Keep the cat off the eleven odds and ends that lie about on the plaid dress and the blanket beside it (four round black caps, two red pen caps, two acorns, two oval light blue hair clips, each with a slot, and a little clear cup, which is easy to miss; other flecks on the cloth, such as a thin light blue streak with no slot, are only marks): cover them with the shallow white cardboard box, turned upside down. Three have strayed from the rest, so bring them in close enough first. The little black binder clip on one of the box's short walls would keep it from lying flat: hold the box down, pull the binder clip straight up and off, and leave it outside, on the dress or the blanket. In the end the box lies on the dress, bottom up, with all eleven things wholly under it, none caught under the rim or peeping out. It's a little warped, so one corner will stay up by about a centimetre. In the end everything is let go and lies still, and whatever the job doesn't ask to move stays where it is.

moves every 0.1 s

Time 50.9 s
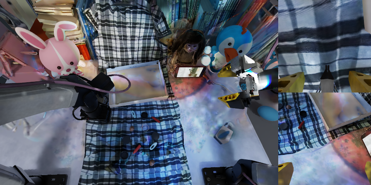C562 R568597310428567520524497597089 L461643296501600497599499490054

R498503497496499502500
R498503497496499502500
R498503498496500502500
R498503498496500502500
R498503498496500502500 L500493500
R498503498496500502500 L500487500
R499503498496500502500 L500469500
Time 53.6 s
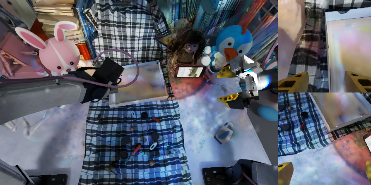C562 R568598310427566519524499597089 L466630334489579560599503514044

R499502499 L498492508505497499500
R499502499 L498492508505497499500
R499502499 L498493507505497499500
R499502499 L498493507504497499500
R500502499 L498493507504497499500
L498493507504497499500
L498493507504497499500
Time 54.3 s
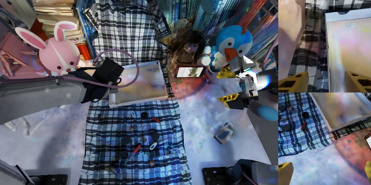C562 R568598310427566517524501597089 L466630334489579561599503514044

L498493507504497499500
L498493507504497499500
L499493506504497499500
L500494505503498499500
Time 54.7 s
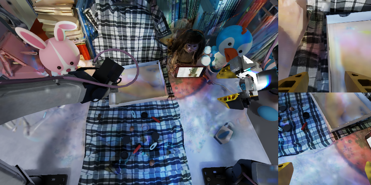C562 R568598310427566517524501597089 L466630334488578562599503515044

L501495504503499499500
L501495504
L501496503
L500497502
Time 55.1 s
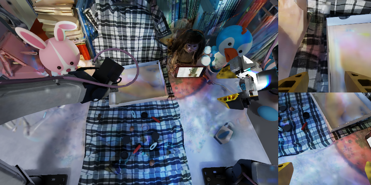C562 R568598310427566517524501597089 L466629335488577563599502516044

L500497502
L500497502
L500497501
L501504501
L501510501
L500522501
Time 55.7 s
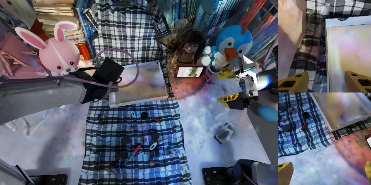C562 R568598310427566517524501597089 L466631335489576563599501516044

L499532500
L500531500
L501525502
L502515504502499498500
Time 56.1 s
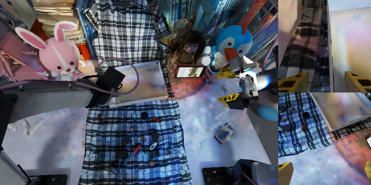C562 R568598310427566517524501597089 L465641334487578562599503516044

L502510504502499497500
L502510503
L501511501
L501510500
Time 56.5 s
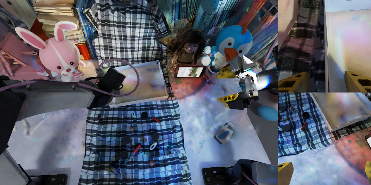C562 R568598310427566517524501597089 L466642336489576564599500517044

L499509498
L498509496498500501460
L498509496498501501460
L497509495498501501480
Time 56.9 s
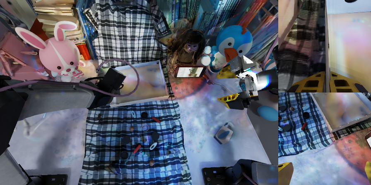C562 R568598310427566517524501597089 L467642336489575565599500517003

L497509495497501501500
L498509494497501502500
L498509494497501502500
L497509495497501502499
L496509495497500502499
L497509495497500502499
L497509495497501502499
L496509495497500502499
L496509495497500502499
L497509495497500502499
L497509495497500502499
L496509495497500502499
L496509495497500502499
L496509495497500502499
L496509495497500502499
L496508495497500502499
L496508495497500501499
L497508495497500501499
L497508495497501501499
L498508495497501501499
L497508495497501502499
L498508494497501502499
L498508495497501501499
L498508495497501502499
L497508495497501501499
L498508495497501501499
L497508495497501502499
L498508494497501502499
L493506489493501505499
L489504483489501508499
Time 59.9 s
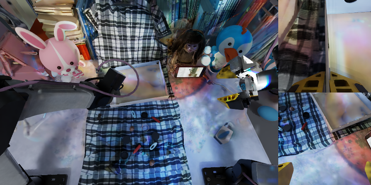C562 R568598310427566517524501597089 L467642336489575565599499517003

L488489483487504510499
L488474483486507512499
L487453480486513516499
L487436480486519519499
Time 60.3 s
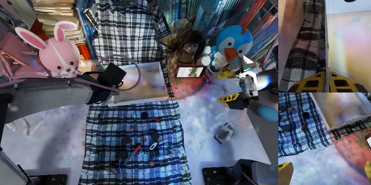C562 R568598310427566517524501597089 L465637335486578560599507515003

L489419482489524524499
L492408486493526527499
L498403490498526527499
L502401492503526527499
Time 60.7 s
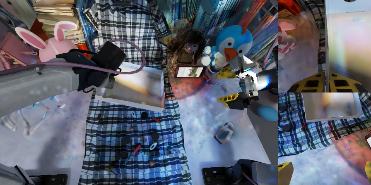C562 R568598310427566517524501597089 L464612332479579558594533488003

L506408490505527526499
L507413489506527525499
L509419489508526524499
L512420490511526523499
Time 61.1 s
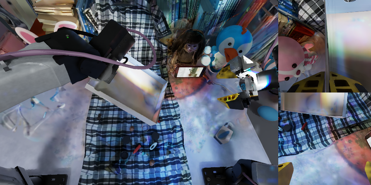C562 R568598310427566517524501597089 L469591330478571567576555466003

L516422490514526521499
L518422490517526519499
L521420491521525516499
L525416493525525512499
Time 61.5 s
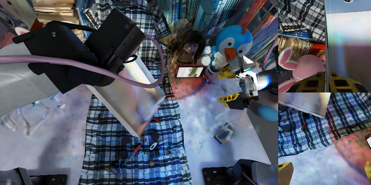C562 R568598310427566517524501597089 L477577327484559579550574455003

L525417491527524510499
L522422488526524510499
L520431484526524511499
L520435483526524511499
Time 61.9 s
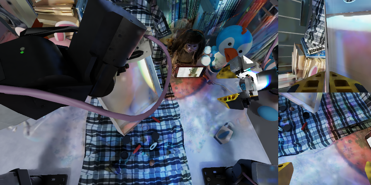C562 R568598310427566517524501597089 L484563323499542591526588460003

L523437480528526509499
L526436478529528507499
L529436474530532504499
L532435470531534502499
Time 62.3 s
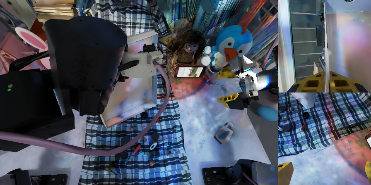C562 R568598310427566517524501597089 L491556317520526595502596473003

L530436468533534500499
L528437466535533498499
L525439463537532496499
L523440461538531494499
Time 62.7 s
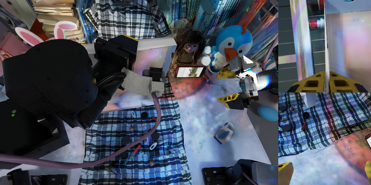C562 R568598310427566517524501597089 L499553310546508589489599497003

L520441457539531491499
L517441454539531489499
L513446453539530486499
L509450453539529484499
